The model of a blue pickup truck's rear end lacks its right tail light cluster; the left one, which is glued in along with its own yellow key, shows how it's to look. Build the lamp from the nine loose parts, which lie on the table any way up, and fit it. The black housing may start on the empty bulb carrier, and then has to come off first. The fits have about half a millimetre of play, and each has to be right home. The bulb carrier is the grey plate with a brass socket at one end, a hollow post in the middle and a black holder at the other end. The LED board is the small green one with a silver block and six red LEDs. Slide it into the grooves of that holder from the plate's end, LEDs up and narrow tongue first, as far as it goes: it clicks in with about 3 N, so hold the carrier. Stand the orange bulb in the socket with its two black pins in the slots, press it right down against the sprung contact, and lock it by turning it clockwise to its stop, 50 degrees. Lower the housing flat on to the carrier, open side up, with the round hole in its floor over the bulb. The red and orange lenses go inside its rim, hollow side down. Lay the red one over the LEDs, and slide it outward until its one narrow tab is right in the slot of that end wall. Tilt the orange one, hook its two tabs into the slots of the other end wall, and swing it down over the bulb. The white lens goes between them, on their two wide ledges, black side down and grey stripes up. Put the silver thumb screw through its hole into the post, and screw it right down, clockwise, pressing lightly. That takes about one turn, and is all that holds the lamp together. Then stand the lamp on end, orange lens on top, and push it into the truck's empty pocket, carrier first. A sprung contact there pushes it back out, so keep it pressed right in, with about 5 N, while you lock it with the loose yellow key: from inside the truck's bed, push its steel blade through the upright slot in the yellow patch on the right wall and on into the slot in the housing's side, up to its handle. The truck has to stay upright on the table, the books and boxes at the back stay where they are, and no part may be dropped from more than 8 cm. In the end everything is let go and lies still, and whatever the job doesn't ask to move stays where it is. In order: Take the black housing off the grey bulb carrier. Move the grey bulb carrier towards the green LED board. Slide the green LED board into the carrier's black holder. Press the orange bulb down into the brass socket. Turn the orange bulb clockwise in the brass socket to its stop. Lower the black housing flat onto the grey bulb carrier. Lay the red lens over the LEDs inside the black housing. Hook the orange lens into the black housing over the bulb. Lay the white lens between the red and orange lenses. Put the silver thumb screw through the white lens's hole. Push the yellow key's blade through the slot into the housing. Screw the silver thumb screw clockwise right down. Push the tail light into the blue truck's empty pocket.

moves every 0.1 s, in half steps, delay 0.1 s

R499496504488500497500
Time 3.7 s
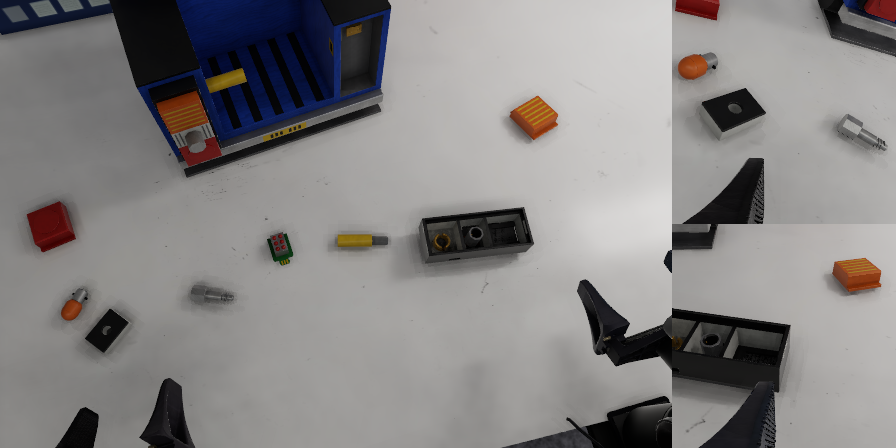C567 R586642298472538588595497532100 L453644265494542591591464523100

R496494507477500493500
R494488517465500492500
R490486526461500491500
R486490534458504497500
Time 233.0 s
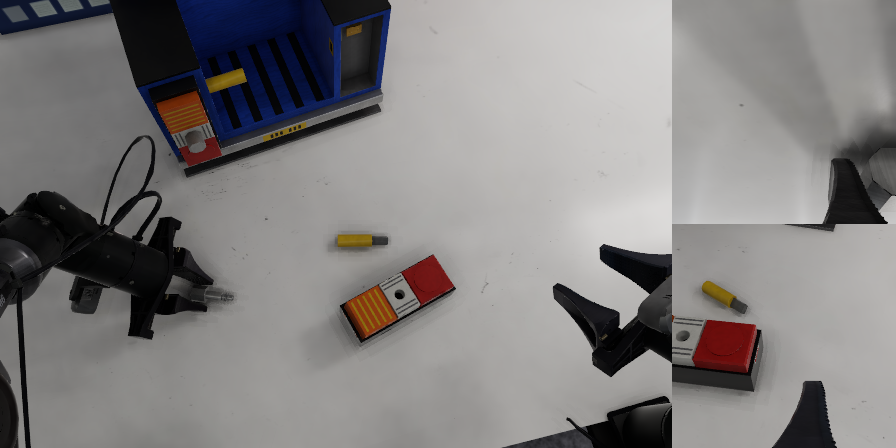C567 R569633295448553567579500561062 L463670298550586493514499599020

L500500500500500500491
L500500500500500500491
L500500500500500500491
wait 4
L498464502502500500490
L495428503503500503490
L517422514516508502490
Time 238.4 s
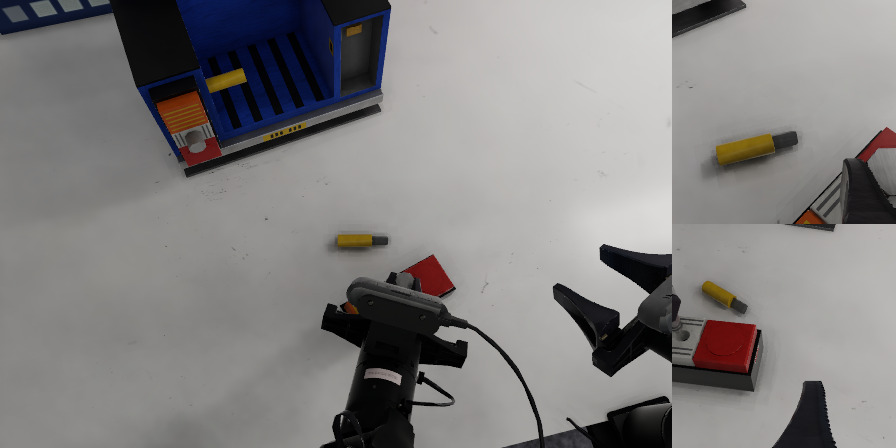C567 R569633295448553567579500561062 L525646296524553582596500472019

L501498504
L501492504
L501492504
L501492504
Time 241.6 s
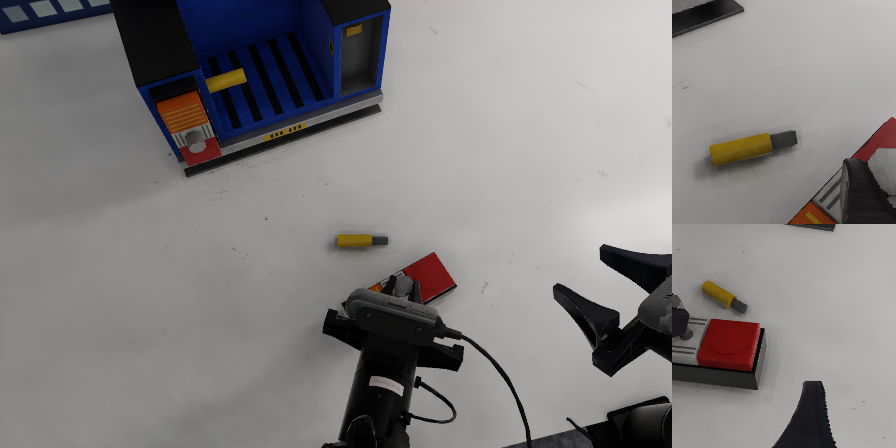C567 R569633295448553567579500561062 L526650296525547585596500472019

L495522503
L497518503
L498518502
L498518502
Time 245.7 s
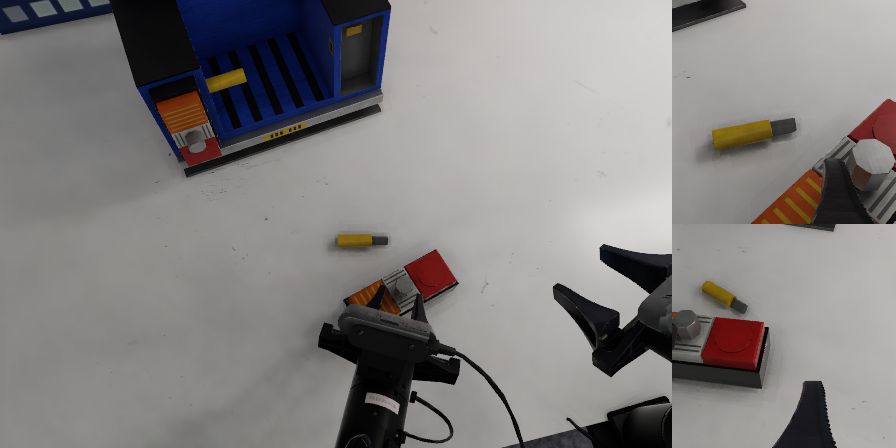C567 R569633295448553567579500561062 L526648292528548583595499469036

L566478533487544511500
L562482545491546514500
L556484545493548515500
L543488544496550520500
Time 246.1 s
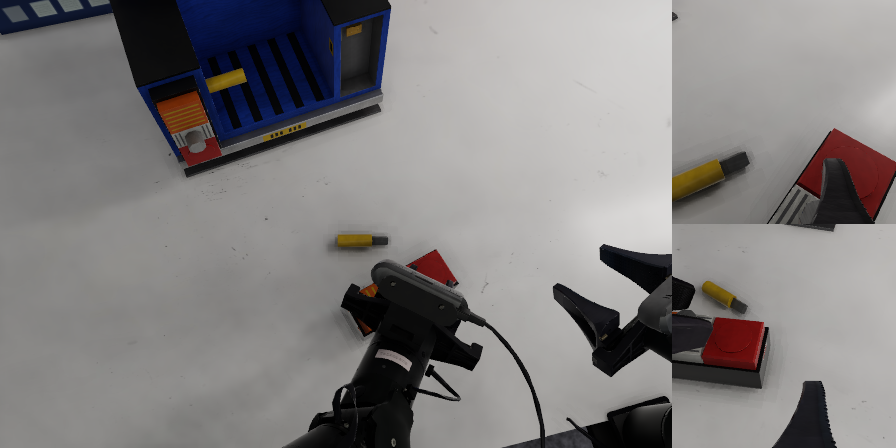C567 R569633295448553567579500561062 L535644298543556571586500449036

L531494544498550520500
L519500541497550522500
L510504539497548524500
L496508536499548524500
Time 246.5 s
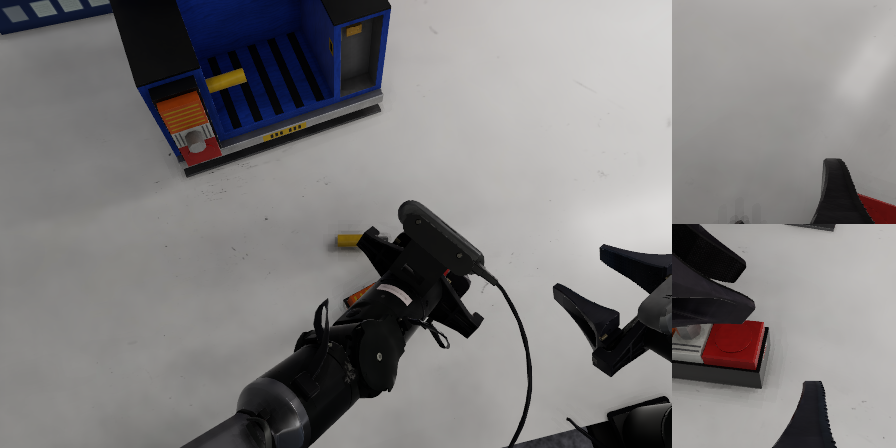C567 R569633295448553567579500561062 L538643306554562557570506428036

L486512536499546524500
L476514534499546524500
L469516530495544523500
L456522525494544525500
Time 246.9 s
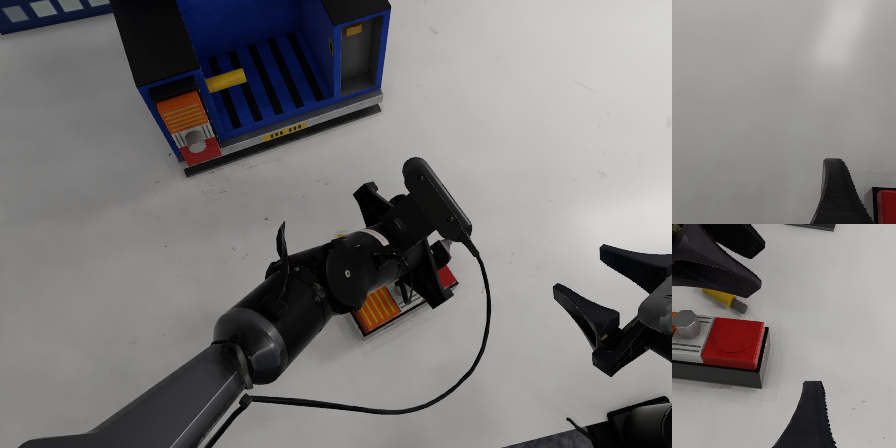C567 R569633295448553567579500561062 L535644311558568545552512415036

L446528523494546525500
L434536518490544525500
L427540514488544524500
L450532505490530516500
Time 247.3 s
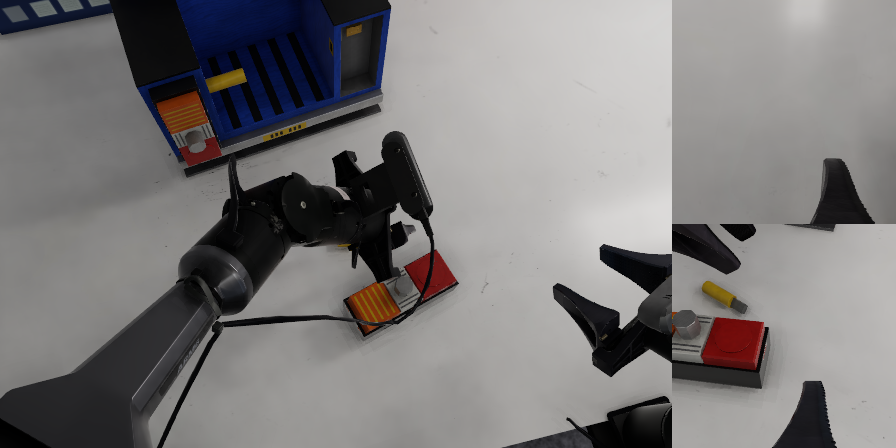C567 R569633295448553567579500561062 L523648317556578527526514405036

L449530499489528514500
L449530499487526513500
L449530501487526513500
L460524497490520510500
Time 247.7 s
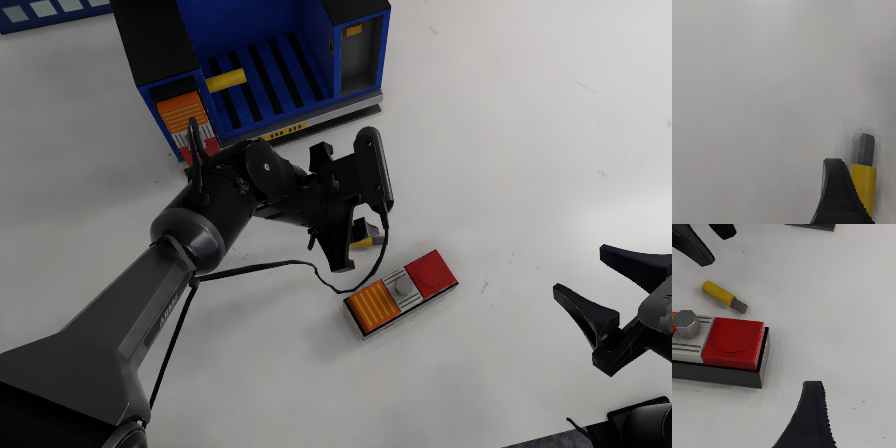C567 R569633295448553567579500561062 L514652317554583515513509401036

L466520495490516508500
L470516495492514507500
L472516496493514505500
L474514496493512505500
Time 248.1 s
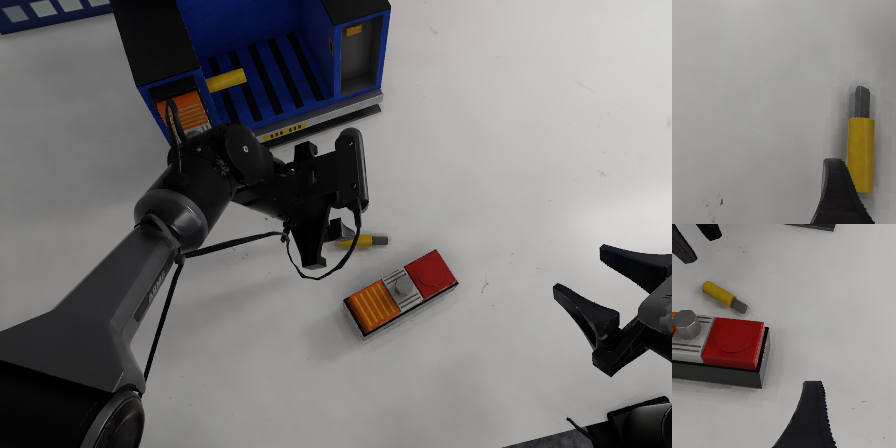C567 R569633295448553567579500561062 L509654317552585508505506400036

L478514497493510505500
L482512496493510505500
L482512496493510503500
L482512496493508503500
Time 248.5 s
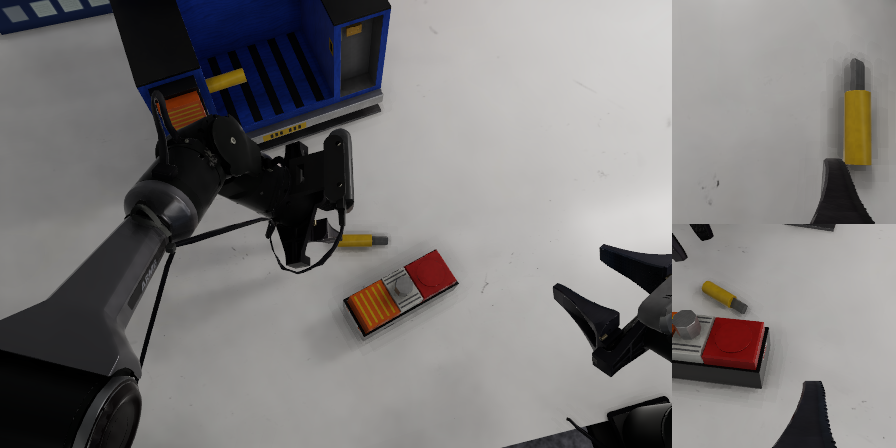C567 R569633295448553567579500561062 L505655316551586503501503400036

L484510497495508503500
L490508498497506503500
L497506497
L498506498
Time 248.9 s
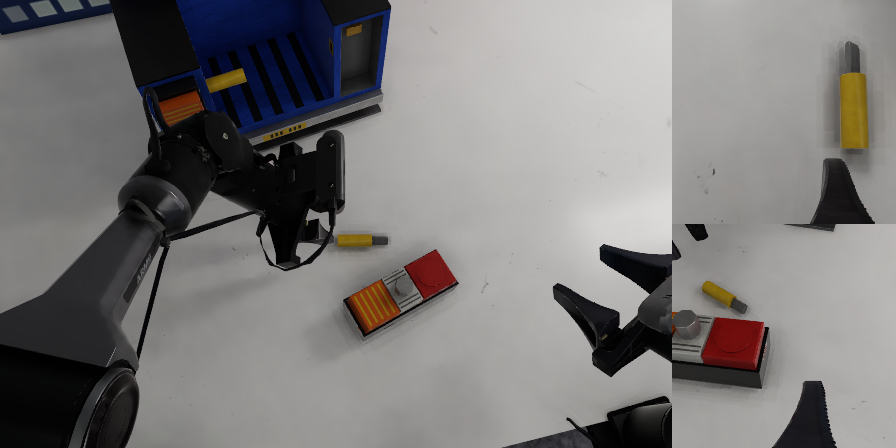C567 R569633295448553567579500561062 L504656316550587501499502400036

L500506498
L500506498
L500504498
hold
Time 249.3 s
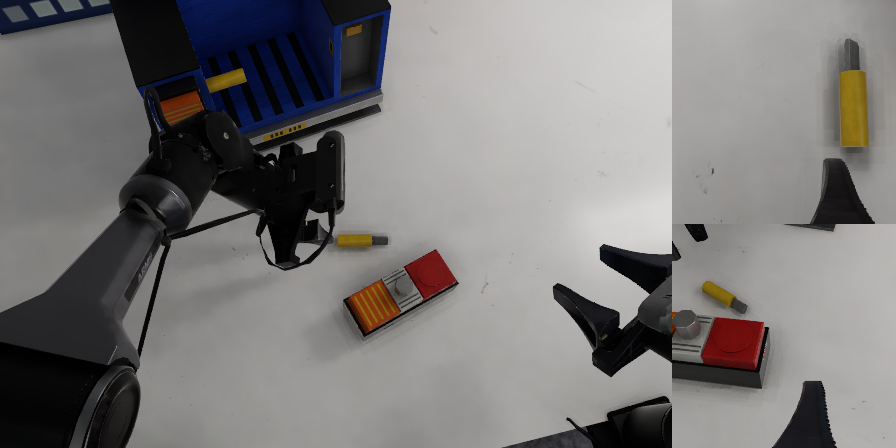C567 R569633295448553567579500561062 L503656316550587501499502400036

hold
hold
hold
L513520499498500498500
L523536497
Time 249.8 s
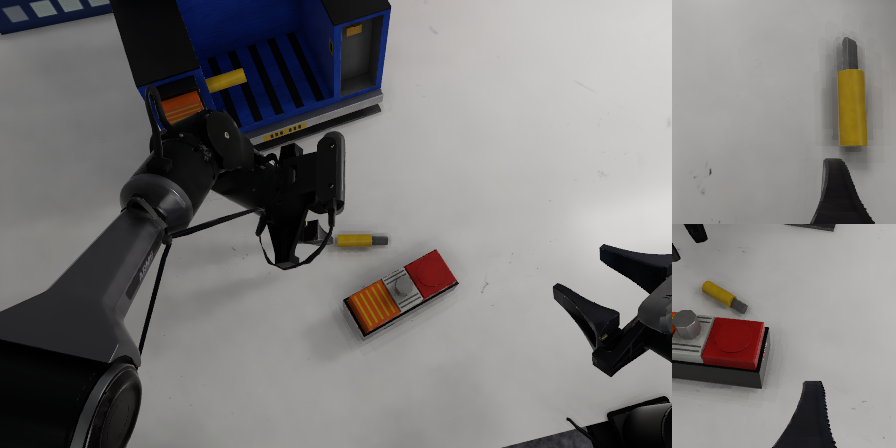C567 R569633295448553567579500561062 L503657316549587500498501400036

L525538497
L525538497
L522534501
L520530502
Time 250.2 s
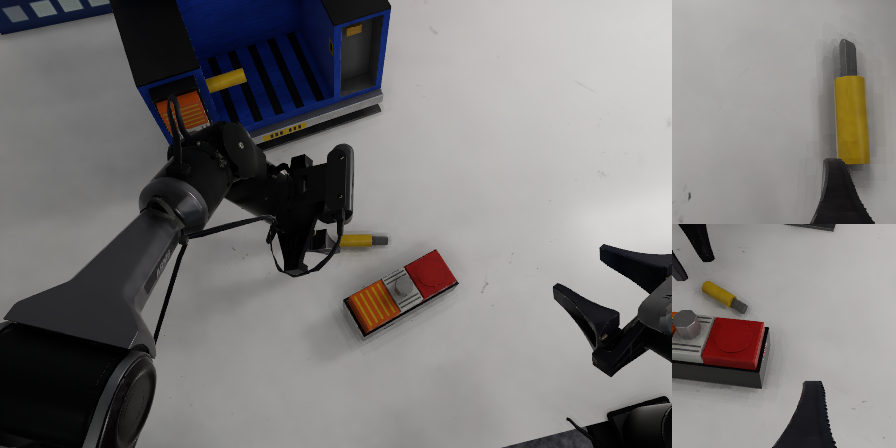C567 R569633295448553567579500561062 L506663315550587497496499400036

L516526502
L514522501
L512516503
L512516503
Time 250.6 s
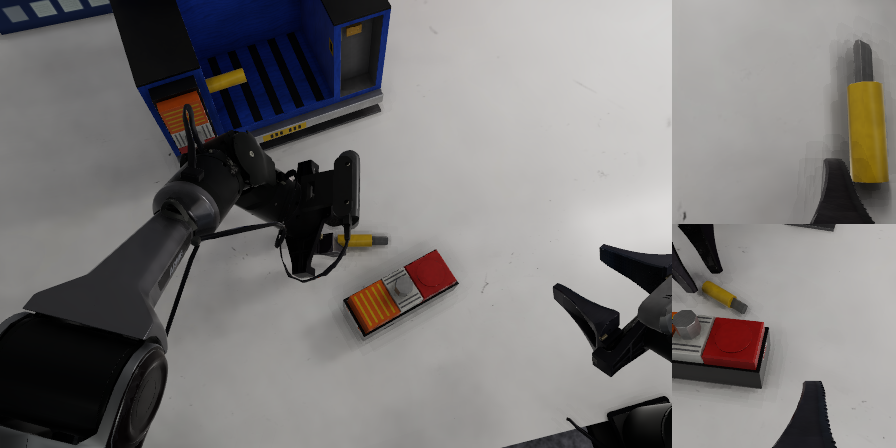C567 R569633295448553567579500561062 L508666315550587498497500400036

L512516503
L512518503
L510516502
L508510502
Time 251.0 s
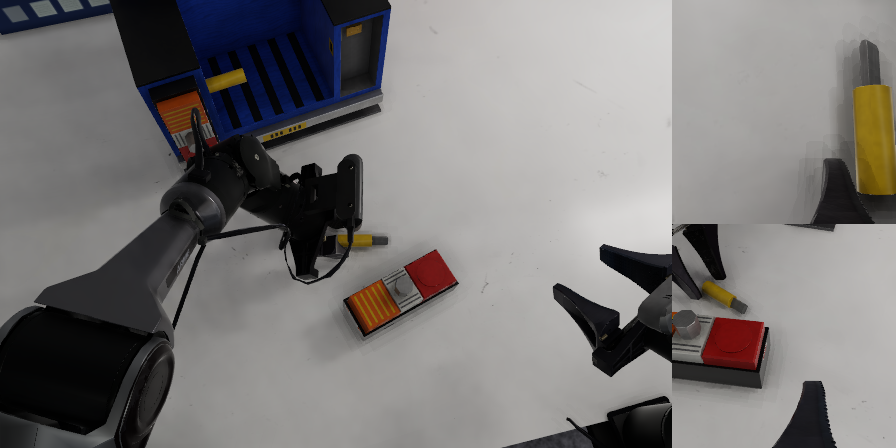C567 R569633295448553567579500561062 L509669316550587498497500400036

L506506501
L506504501
L506504501
L504504499
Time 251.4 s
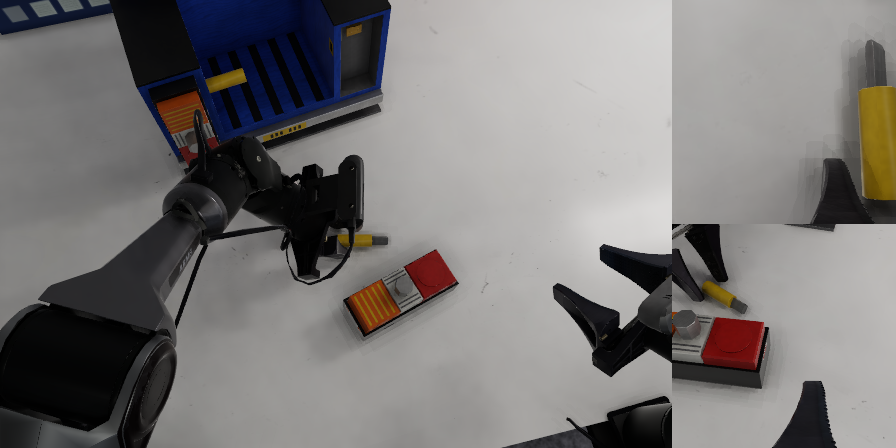C567 R569633295448553567579500561062 L509669316550587499497500400036

hold
L502500500500500500471
L502498500500502500471
L500498500500502500485
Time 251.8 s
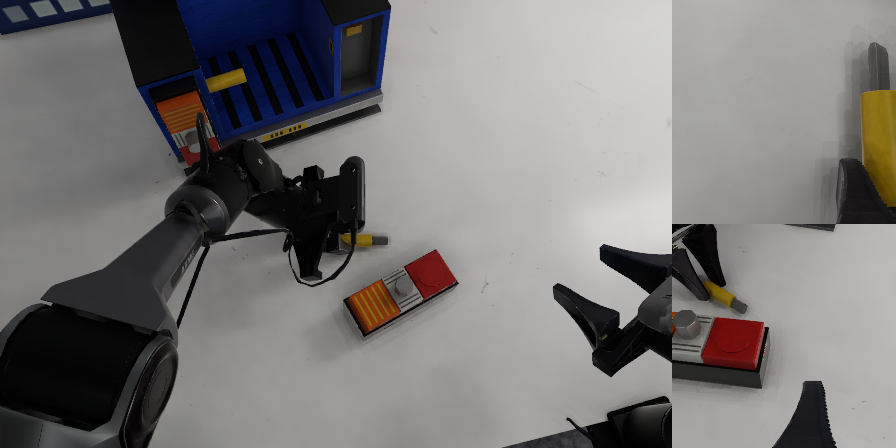C567 R569633295448553567579500561062 L510670316550587499498500400019

L500498502500502500493
L500498502500500500493
L500498500500500500493
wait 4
R496498501502496492500 L498470502
R491494502503490484500 L495440505504500501490
R491492504502490482500 L493430505
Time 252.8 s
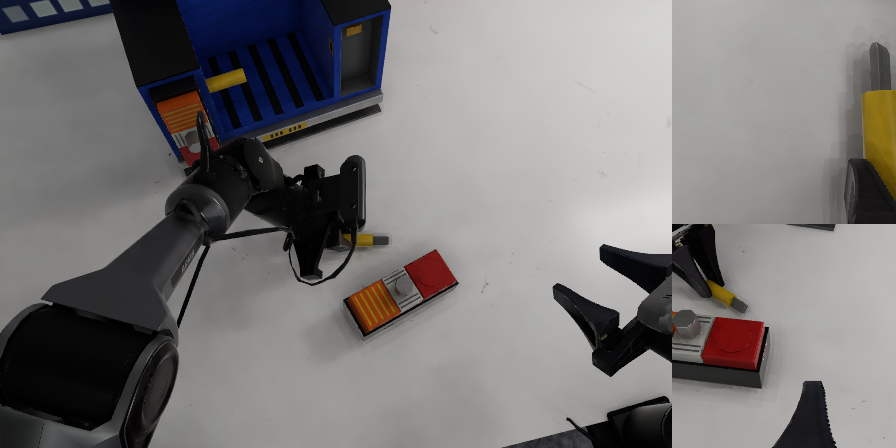C567 R568633295448554566578499562062 L510668316550587499497500400015

R488490506504486474500 L483422521514494503490
R487492505505482470500 L474422535520488504490
R487496503504484472500 L473434537521488507490
R487498503503482470494 L467436546525484508490
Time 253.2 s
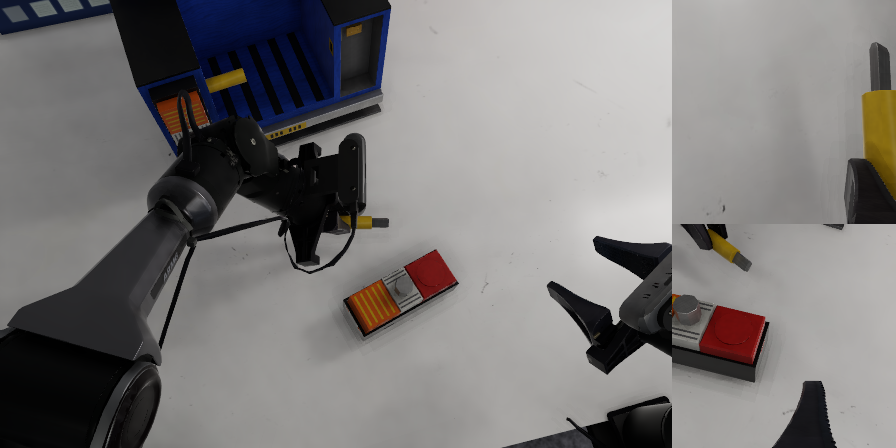C567 R566631296450559564571485569062 L508656319548587507499508400015

R487496503501480467494 L461436557531482507490
R487496503502482472500 L466446552529484507490
R485498503502482472500 L463440555534482505490
R485500503502480472500 L461434557536480506490
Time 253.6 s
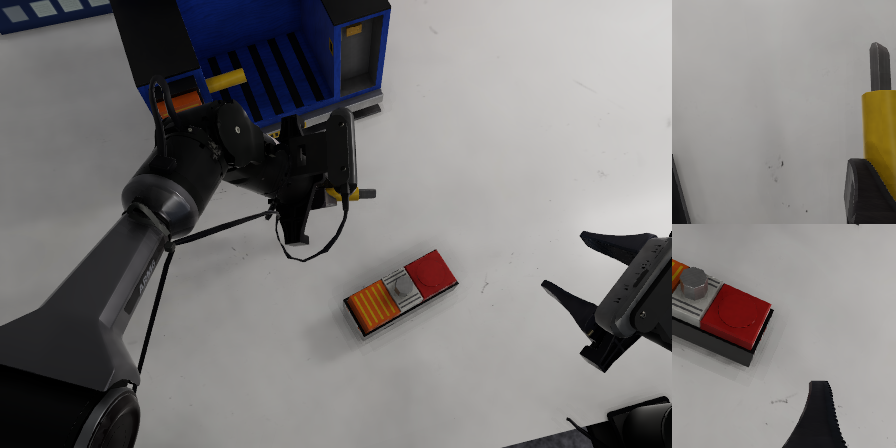C567 R564630297453565560561475575057 L504649326544587521505521402016

R487500503502482474500 L464438551532482505490
R485498503502478472495 L460434551532482503490
R483500502500478471495 L458428550534482503490
R483502502500480473500 L463430547532484503490
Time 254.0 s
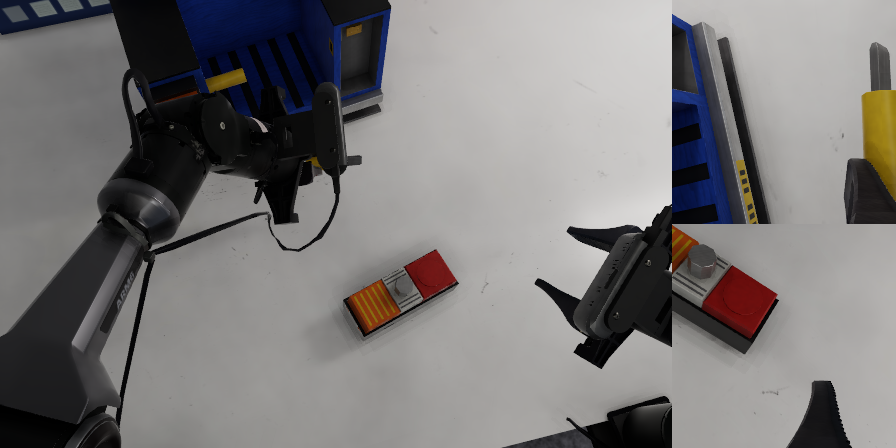C567 R561629297456570556547465581053 L499640332539584537511536407016

R483502502499480475500 L461422545534482503490
R481504502500478473500 L459416544534482502490
R482504500499478475500 L462418543534484502490
R480504500499478475495 L460414542536484502490
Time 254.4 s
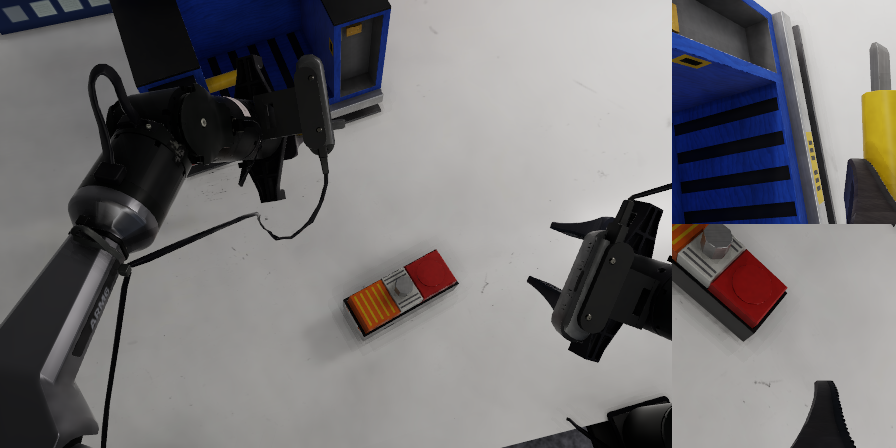C567 R558629299460575552532458585053 L494631338535578552516549415016

R478504499498474473495 L458408540537482500490
R480504498497478477500 L462418534533484499490
R478506497497474475500 L462412531535484500490
R474508498496470470500 L461408530537484500490
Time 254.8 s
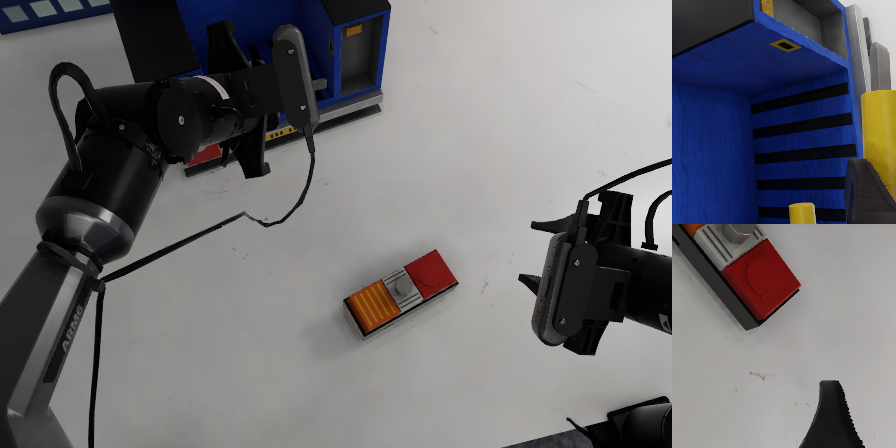C567 R555629299463580548517455588048 L489622342531571564520560423016

R469510499497464469495 L470428524529488500490
R468512497497462469495 L480452516519492498490
R466514495497460469495 L488470510511494498490
R466516495495460468500 L490476508509496498490
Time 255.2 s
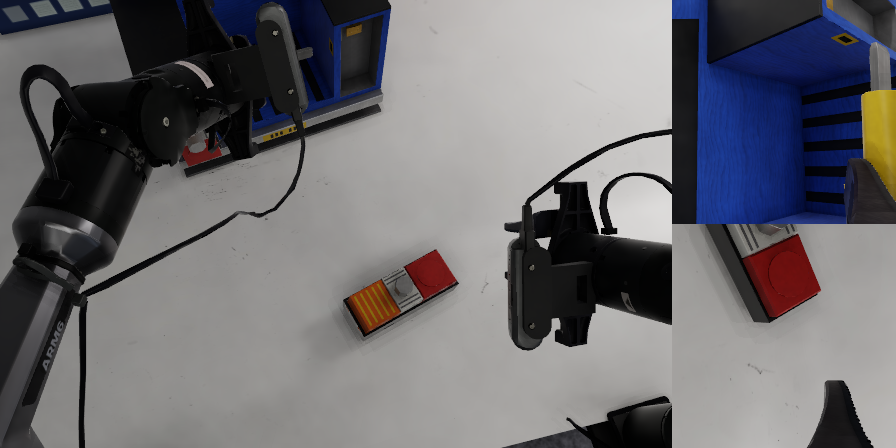C567 R549632300470587540489455589043 L486615345527564572523568430016

R466516495494460470500 L490476508509496498490
R466516495492460470500 L490476508509496498490
R467518493492458472495 L492478507509496498490
R467520491492458474495 L495484503506498499490
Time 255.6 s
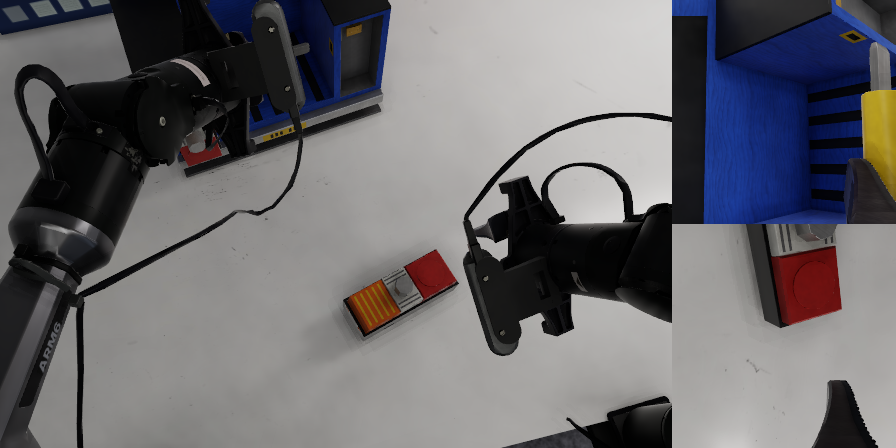C567 R544634300475591533466460585041 L486613346527563573524569432016

R468522489492456474500 L498492502
R466522488492456474500
R466522488489456475500
R466524488489456477500
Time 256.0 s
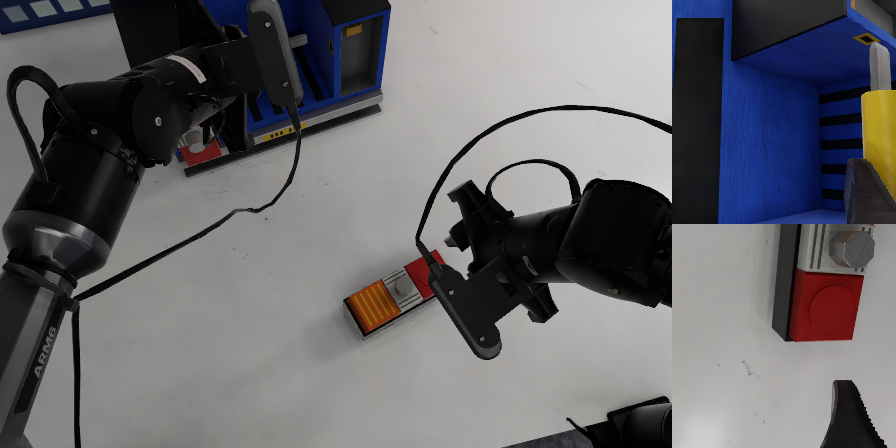C567 R538637300482595524439470573037 L485611346527561575524571434016

R468526487489456477500
R469528485488456479500
R471526485486456479500
R472526486486454479500
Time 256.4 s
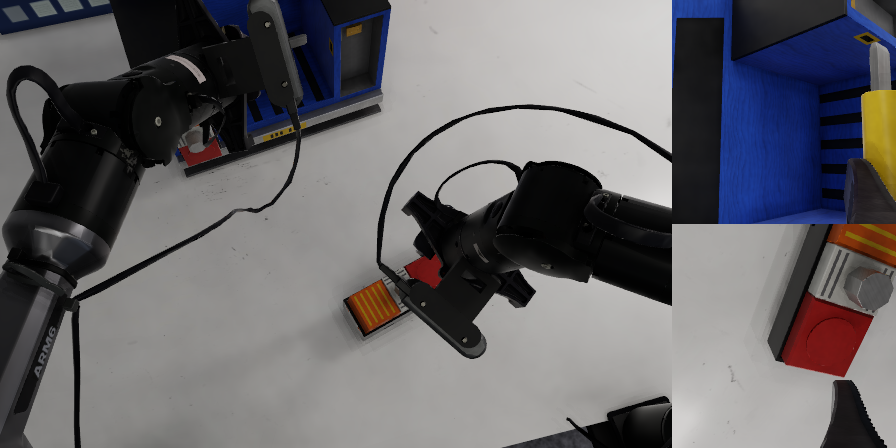C567 R532641300488598515420481557037 L485611346527561575524571434016

R477526485488458481500
R479524483489464485500
R483520484489470487500
R489512485490478490500
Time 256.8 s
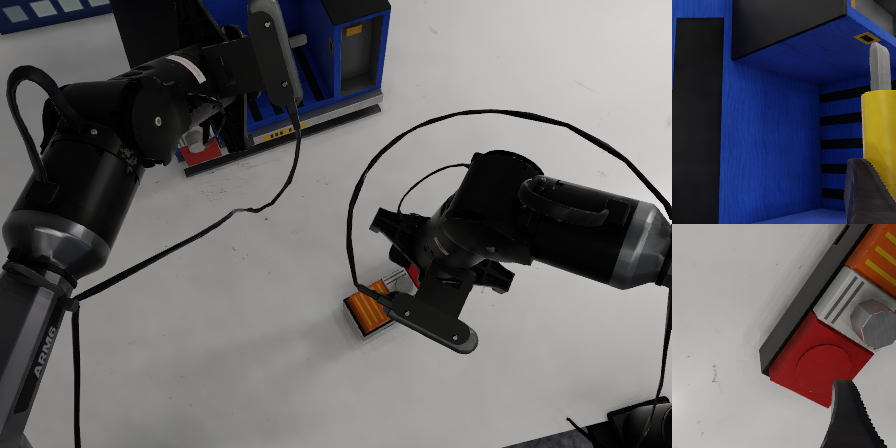C567 R528645299493599509409490540037 L485611346527561575524571434016

R491512486492482492500
R491512486492482492500
R489514485490482492500
R489514485490480492500
